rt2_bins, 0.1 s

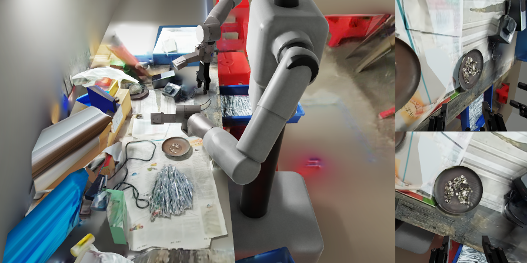R 239 -261 136, 8 4 -100, 42 -91 0, 50. L 288 -92 95, -1 -75 -66, 1 -66 75, 54. Camera 262 1018 1003, 0 -75 -66, -100 0 0

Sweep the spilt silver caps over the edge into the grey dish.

0 128 128 128 128 128 128 1 127 132 133 132 128 128 2
